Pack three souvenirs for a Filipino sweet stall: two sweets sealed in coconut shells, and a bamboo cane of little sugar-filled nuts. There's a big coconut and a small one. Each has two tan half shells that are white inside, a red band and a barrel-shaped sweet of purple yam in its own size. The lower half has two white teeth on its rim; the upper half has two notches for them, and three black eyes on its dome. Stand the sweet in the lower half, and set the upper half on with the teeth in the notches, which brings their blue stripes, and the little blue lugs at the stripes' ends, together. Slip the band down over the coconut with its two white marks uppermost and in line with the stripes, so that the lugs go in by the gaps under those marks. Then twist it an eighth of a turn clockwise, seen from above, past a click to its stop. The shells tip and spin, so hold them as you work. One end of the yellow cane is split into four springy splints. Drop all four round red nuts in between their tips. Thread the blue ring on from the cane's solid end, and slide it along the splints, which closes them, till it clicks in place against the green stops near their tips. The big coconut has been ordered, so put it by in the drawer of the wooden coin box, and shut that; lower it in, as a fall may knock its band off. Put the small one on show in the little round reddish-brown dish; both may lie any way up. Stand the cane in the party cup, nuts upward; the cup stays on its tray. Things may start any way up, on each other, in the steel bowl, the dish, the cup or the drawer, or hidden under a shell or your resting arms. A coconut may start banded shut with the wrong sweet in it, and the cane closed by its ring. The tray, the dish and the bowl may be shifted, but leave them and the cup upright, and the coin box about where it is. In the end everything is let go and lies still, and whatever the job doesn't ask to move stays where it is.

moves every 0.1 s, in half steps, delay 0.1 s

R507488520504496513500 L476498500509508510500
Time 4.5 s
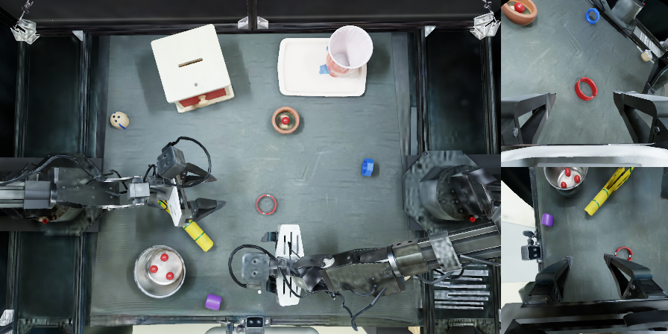C586 R505689220448586496504507600063 L483683255588547504467555577063

R515474540508492527500 L451498499517514522500
R517454555508490539500 L449492500517516522500
R519446561508488542500 L458490498512514519500
R520448565506486540500 L465494499512512519500
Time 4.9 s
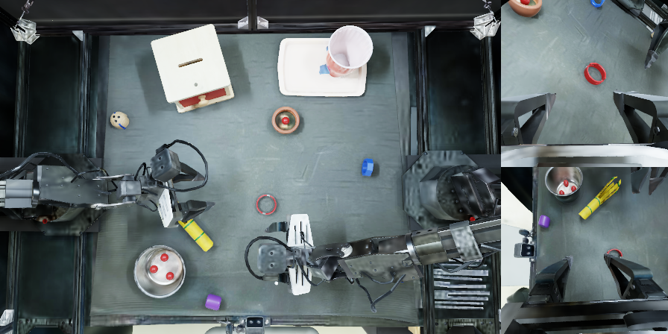C586 R508685228434575498499503600063 L475684255581558501467544584063

R523448565503484540500 L467492500512514519500
R517462543503488527500 L480490499509508510500
R519466545502488523500 L479482500512510508500
R521460548500488527500 L470480500518516505500
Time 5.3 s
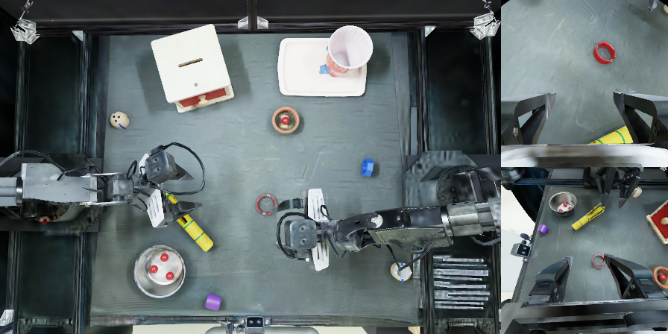C586 R512679238422562493491500600063 L468685255574567500468535588063

R520462552500490524500 L470480500518516505500
R512476532499496514500 L460486498516518512500
R505492509500496506500 L446492497519522521500
L441492497520526525500
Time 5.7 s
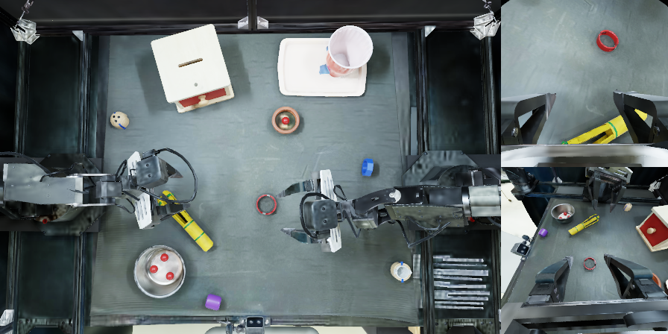C586 R514674244416554490487499599063 L461683255568573500476523594063

L445488498520524525500
L469484498513516515500
L476482497512516513500
L478484496511518515500
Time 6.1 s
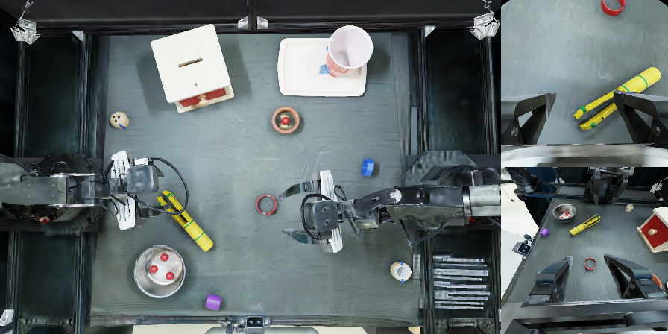C586 R514674244416554489487499599063 L451684255556583500484511598063

L478484496511518515500
L489484497507512507500
L492482497505510506500
L493482495505510506500
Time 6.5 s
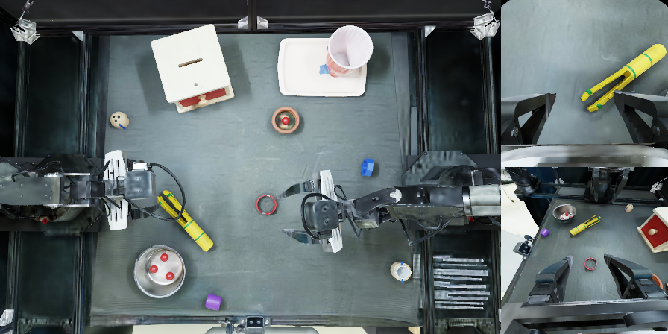C586 R514674244416554489487499599063 L446684255549587500490506599063

L495484497505512506500
L495486497507512505500
L493484495505510506500
L493484495505510506500
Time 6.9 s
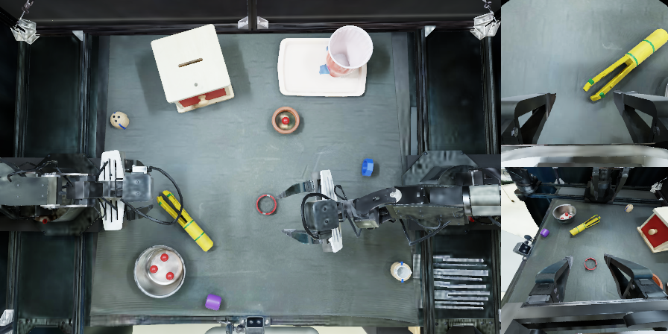C586 R514674244416554489487499599063 L443683255543590500495502600063

L500484494504508502500
L507486496503506500500
L510486496
L510486496
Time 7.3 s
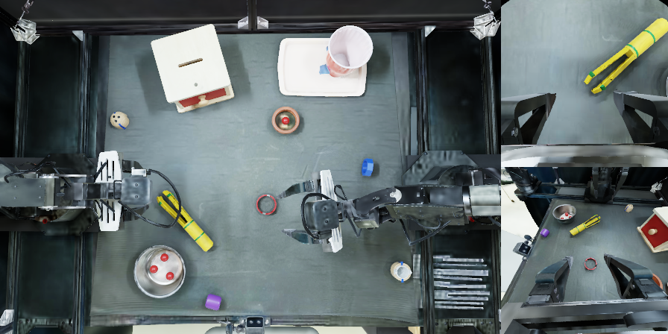C586 R514674244416554489487499599063 L442683255541591500498501600063

L510488496
L511488498
L507492496
L504496499
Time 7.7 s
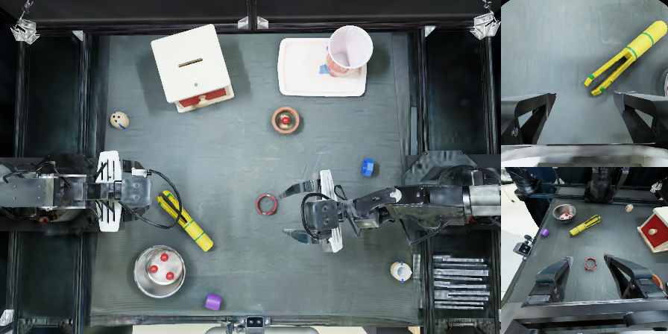C586 R514674244416554489487499599063 L443682255541591500498500600063

L503498497
L501498499
hold
hold
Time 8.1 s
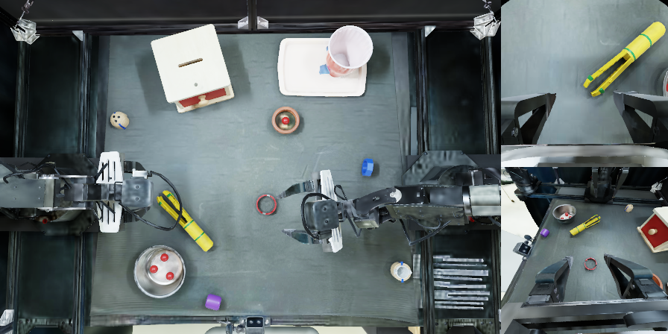C586 R514674244416554489487499599063 L443682255542591500499500600063

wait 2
R492504512497504500485
R482510524496508498485
R474514537500520492491
R469510541505530488500
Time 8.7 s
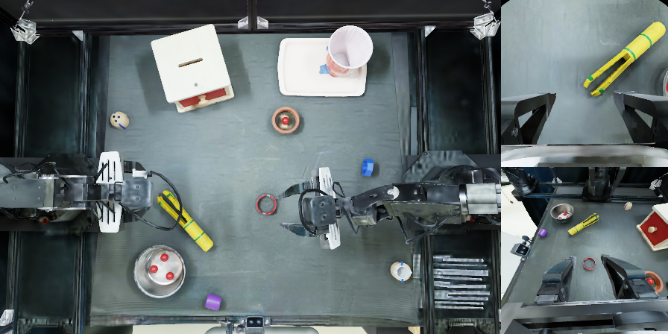C586 R513676248417555493492501600049 L443681255542591500499500600063

R462512550505534488500
R452514554503534489500
R461512543506524492500
R459508547505526493500
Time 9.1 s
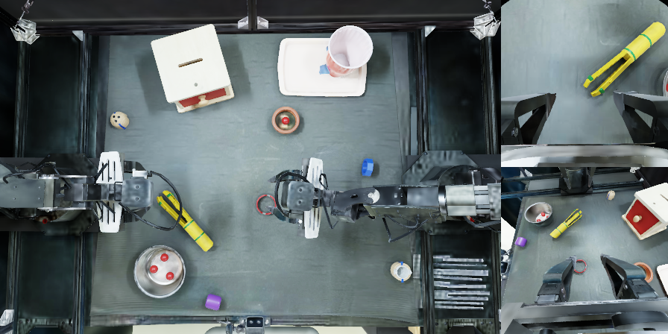C586 R507679256422562510512499599049 L443681255542591500499500600063

R454512557502532490500
R465510548502526493500
R464510553502530493500
R456512558502536493500
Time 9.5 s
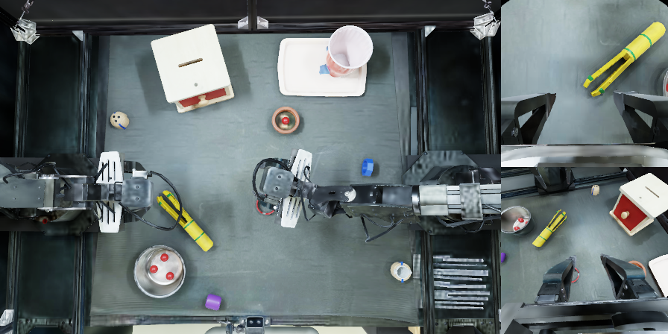C586 R501682264429566523529497596049 L443681255542591500499500600063

R462508550502530496500
R463510555502532496500
R457510560502534496500
R465504550503528497500
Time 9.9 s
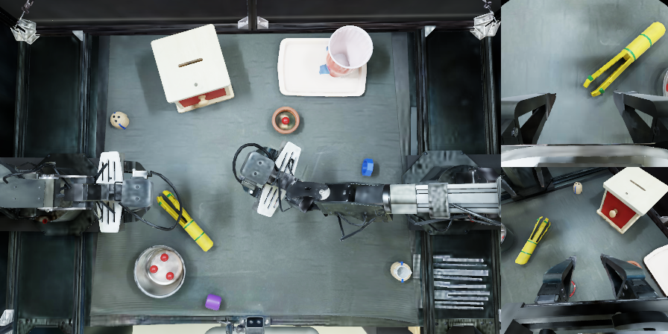C586 R495685273438569537547495588049 L443681255542591500499500600063

R463506555503530497500
R454508560503536497500
R465504550503530500500
R466506555501532501500
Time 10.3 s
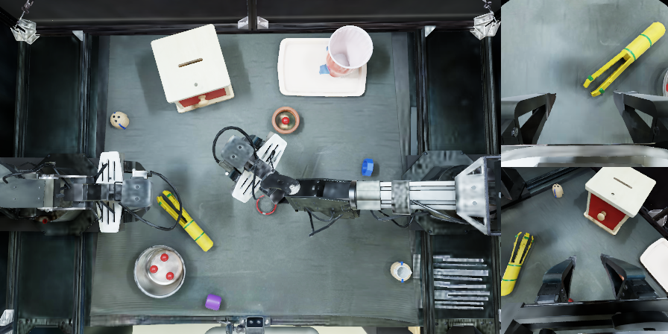C586 R489689282448570549563492577049 L443681255542591500499500600063

R458506561503538503500
R466500549503530503500
R464500553504530504500
R458502561504536504500
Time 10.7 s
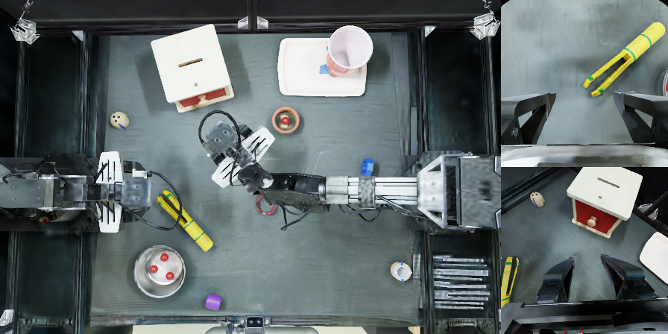C586 R483692289457569559576492564049 L443681255542591500499500600063

R468498548504530504500
R470496548504528507500
R468496545502528509500
R469496546502528509500
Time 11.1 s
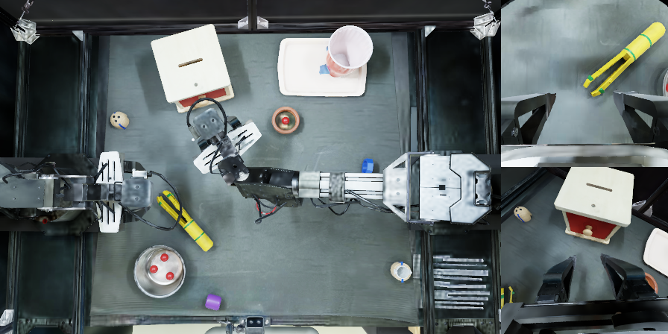C586 R478695297468567566587493549049 L443681255542591500499500600063

R478490536504520507500
R481488530504516507500
R481484527502514509500
R483486526504514507500
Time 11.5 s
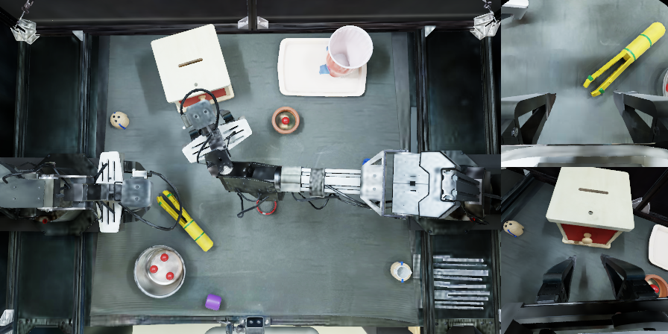C586 R475697301474566570592495540049 L443681255542591500499500600063

R484484525504514507500
R486484523503512506500
R487482522501510507500
R487482522502510509500
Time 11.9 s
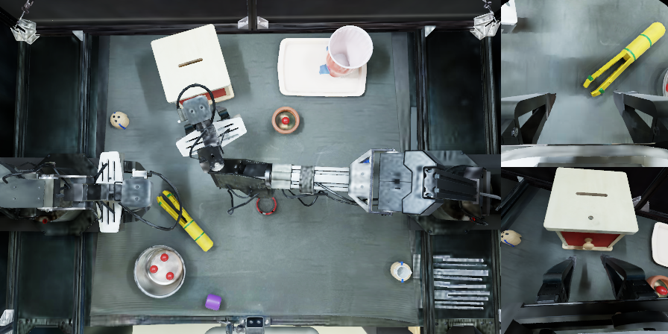C586 R473698304477566572594496533049 L443681255542591500499500600063

R486480520504510507500
R491480516503508506500
R494478511504504504500
R494476508
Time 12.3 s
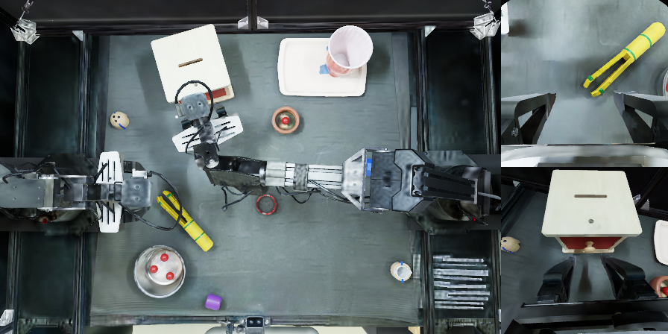C586 R472699306479565573596498529049 L443681255542591500499500600063

R495476507
R497476508
R495478507
R497478508
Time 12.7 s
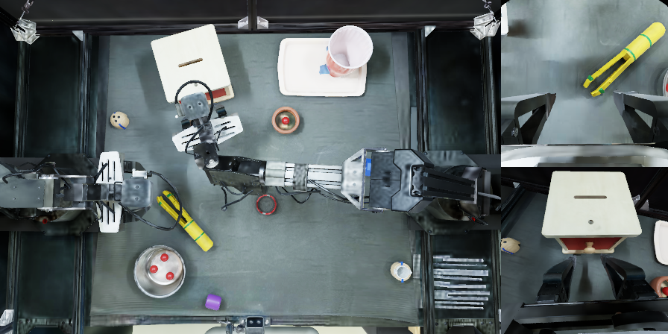C586 R472698306479564574596498529049 L443681255542591500499500600063

R497480505
R500486503
R499488501
R499490501
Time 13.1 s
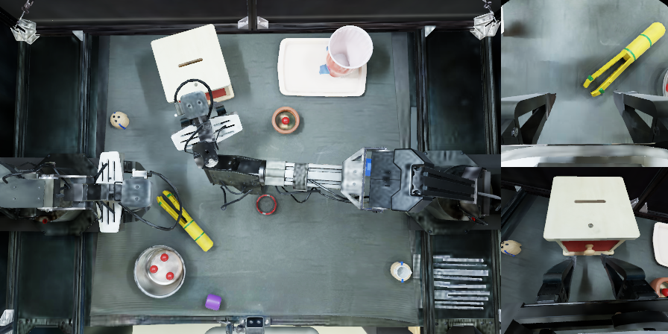C586 R472697307479564574596498529049 L443681255542591500499500600063

R499490501
R499490499
R500494500
hold
hold
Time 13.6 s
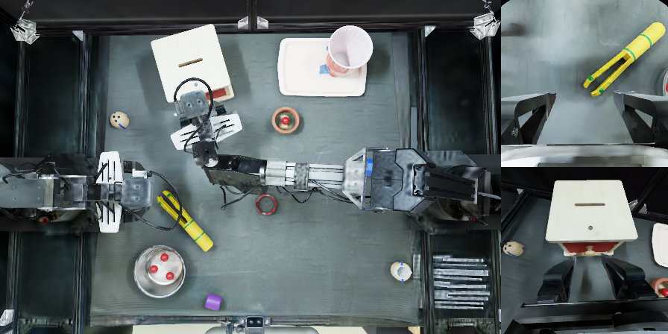C586 R471696307478564574596499529049 L443681255542591500499500600063

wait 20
R500512508
R499524514
R502528520
R502528514
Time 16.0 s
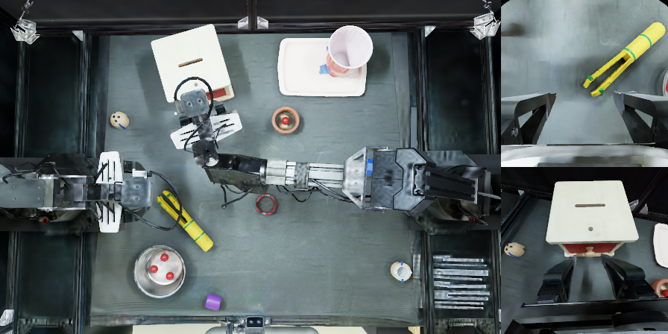C586 R471696308477563574596500529049 L443681255542591500499500600063

R502534511497500497500
R502538509
R504540510
R505540512
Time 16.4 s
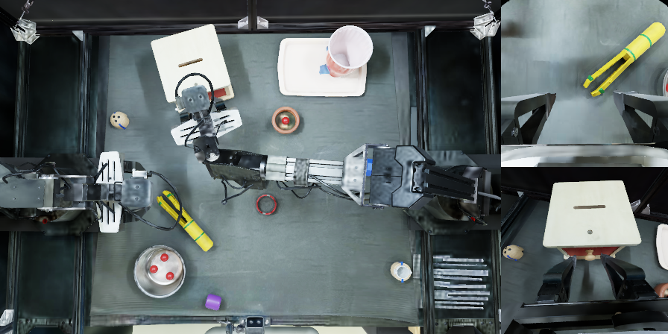C586 R471698310477563574596501529049 L443681255542591500499500600063

R505542512
R505540512
R505534509
R504528504
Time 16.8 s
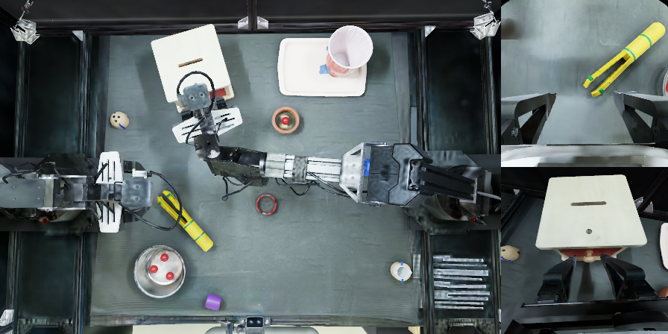C586 R471700311477564574596501529049 L443681255542591500499500600063

R505528503
R503524500
R503524500
R503524500
R503518500
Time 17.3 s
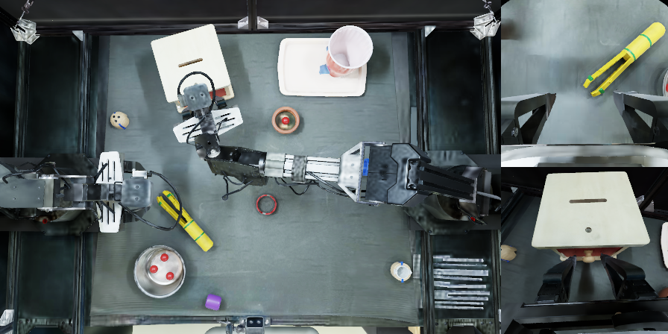C586 R471702311478564574596500529049 L443681255542591500499500600063

R503512503
hold
hold
hold
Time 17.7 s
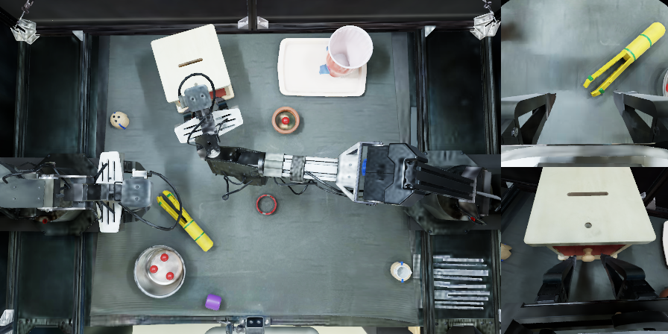C586 R472703311478564574596499529049 L443681255542591500499500600063

hold
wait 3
R500498500500500500460
R500498500500500500460
R499498499500500500466
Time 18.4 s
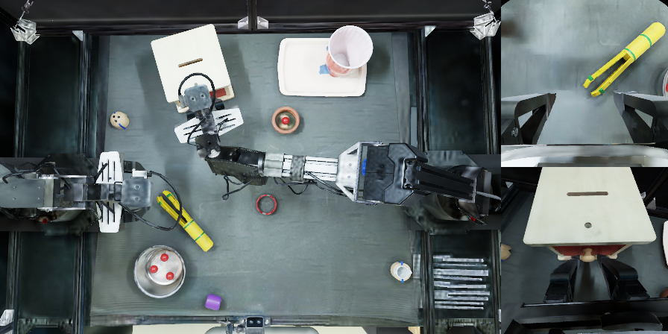C586 R472703311478564573596499529023 L443681255542591500499500600063

R501500501500502500477
R499498499500500500477
R499498499500500500477
hold
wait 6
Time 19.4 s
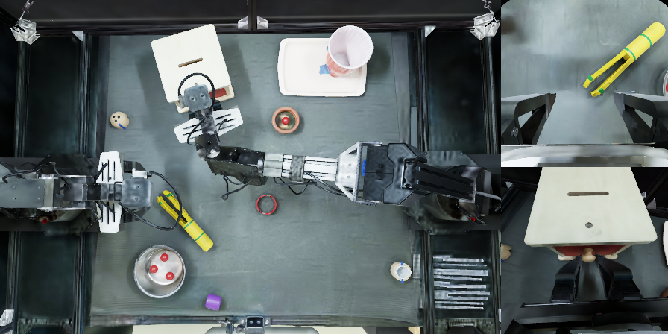C586 R471703311478564573596499529023 L443681255542591500499500600063

R507498475
R514498450
R521500430
R524498419
R523498421
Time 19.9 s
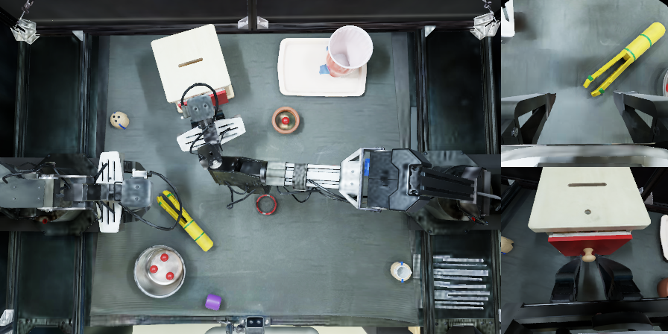C586 R474703304479564574596499528023 L443681255542591500499500600063

R521496430
R517500441
R511498458
R511498464
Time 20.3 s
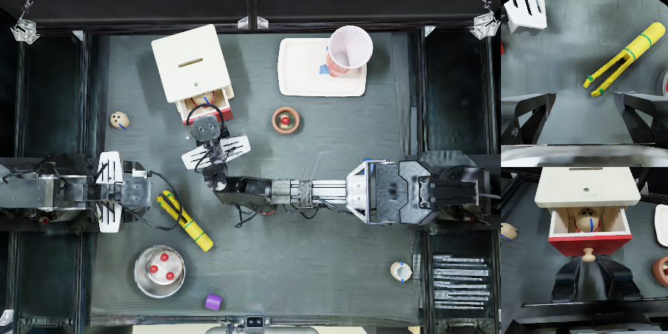C586 R476703295479564574596499528023 L443681255542591500499500600063

R511498464
R512498462
R509498465
R508498466
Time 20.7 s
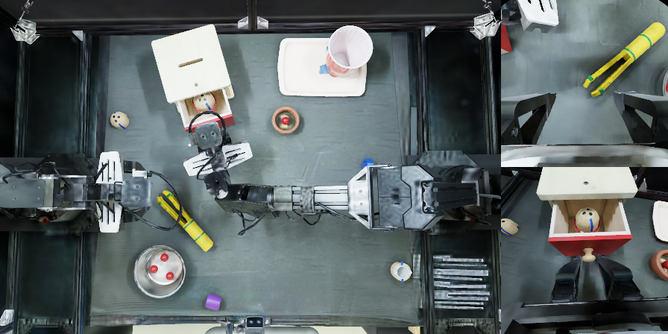C586 R477703292479564574596499528023 L443681255542591500499500600063

R509498468
R510498467
R509498468
R507498475
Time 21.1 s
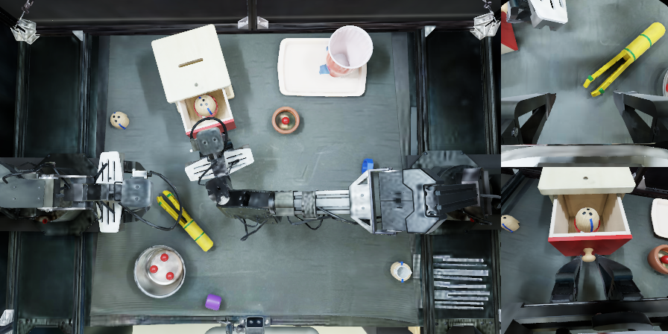C586 R478703289479564574596499528023 L443681255542591500499500600063

R504498480
R505498485
R504494486
R505498485
R505498482
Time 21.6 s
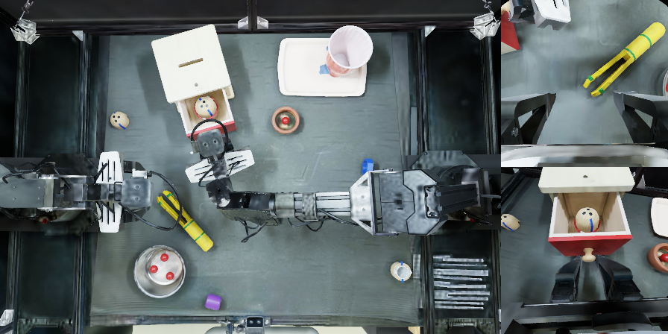C586 R478703288479564574596499528023 L443681255542591500499500600063

R502498487
R502498493
R500498494
hold
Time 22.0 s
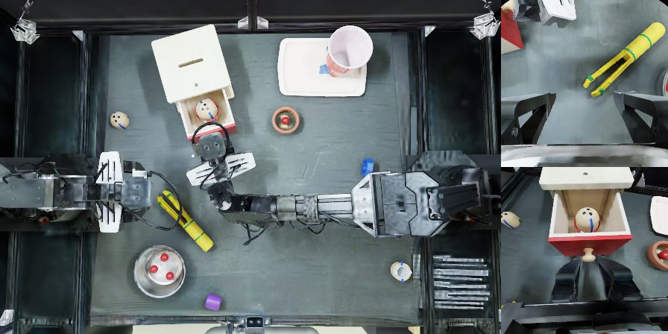C586 R479703287479564574596499528023 L443681255542591500499500600063

hold
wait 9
R500498500500500500532
R500500500500500500532
R499498501499500501526
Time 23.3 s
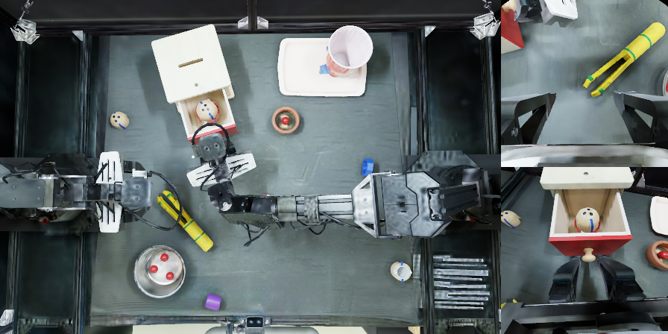C586 R478703286478564574596499529048 L443681255542591500499500600063

R501504504499502499507
R503504506
R501502507
R500502506
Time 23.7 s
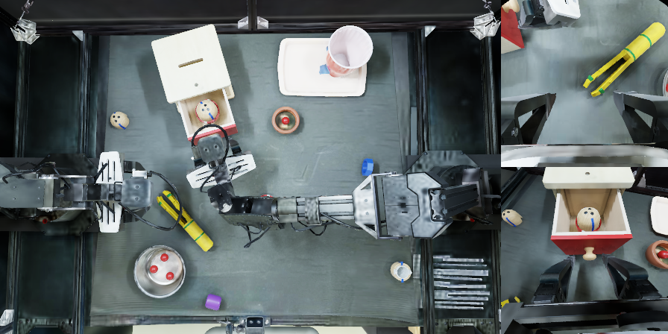C586 R478703286478564573596499529054 L443681255542591500499500600063

R500486500
R502472493
R500436492497500500500
R499404496494500503500
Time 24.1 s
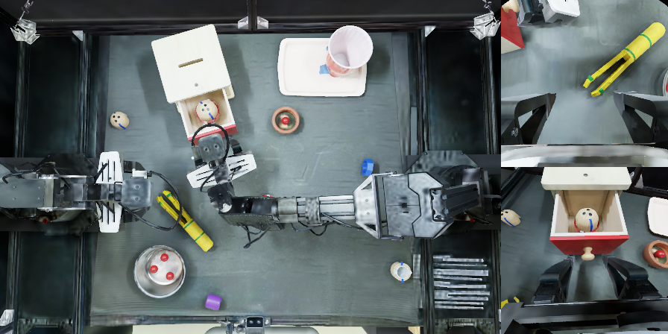C586 R479700286480565573596497529054 L443681255542591500499500600063

R492386515487502501500
R489378536480502499500
R488396556477504499500
R488410564477506499500
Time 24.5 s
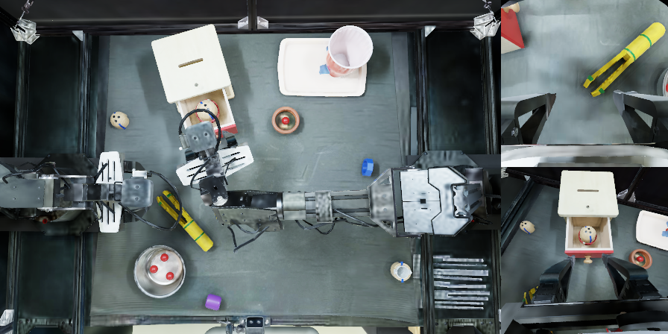C586 R477681289481572567595498530054 L443681255542591500499500600063

R487468563476506497500
R486518556475504496500
R489540539482502495500
R491546529486502496500
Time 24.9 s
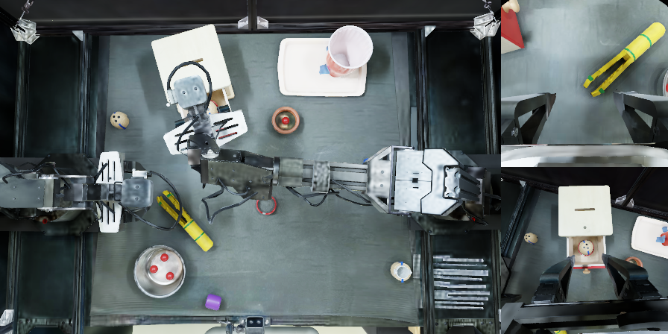C586 R476677299484581557596500527054 L443681255542591500499500600063

R490544522490502498500
R489546518492500497500
R492540518492500497500
R493536519493500498500
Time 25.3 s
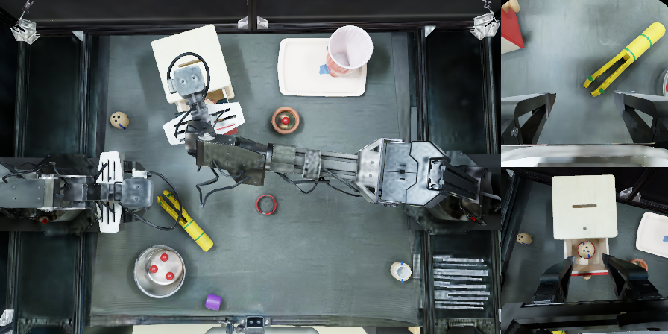C586 R475682301486584552596499527054 L443681255542591500499500600063

R493528517
R495526515496500498500
R494524514
R494526511496500498500
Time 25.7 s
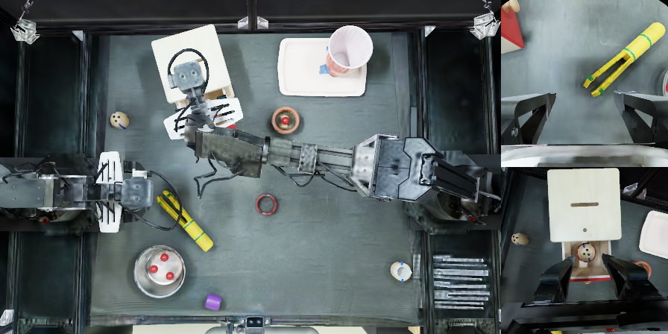C586 R474686303486585550596499527054 L443681255542591500499500600063

R495526512494502500500
R495520510
R498516510
R500512508
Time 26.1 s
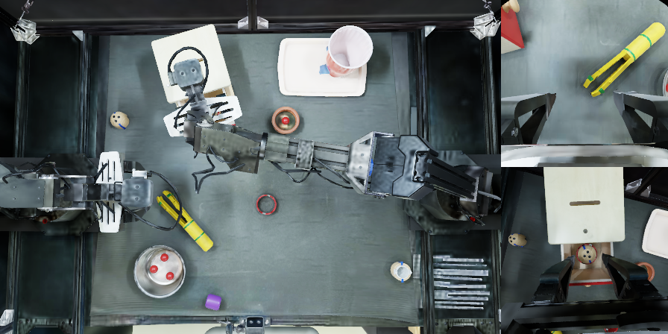C586 R474688304487586549596500527054 L443681255542591500499500600063

R498510504
R498512504
R498510504
R500510503
R500506503
